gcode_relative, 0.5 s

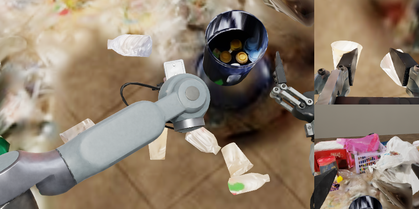R 398 -199 505, 99 5 -9, 5 -100 0, 101. L 405 1 91, 15 1 -99, 14 -99 1, 45. Camera 109 60 1192, 29 -1 -96, -5 -100 0

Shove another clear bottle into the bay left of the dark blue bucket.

T2 G91 G1 X-101.9 Y-98.2 Z1.5 A-3.3 B5.2 C10.3 S43.9
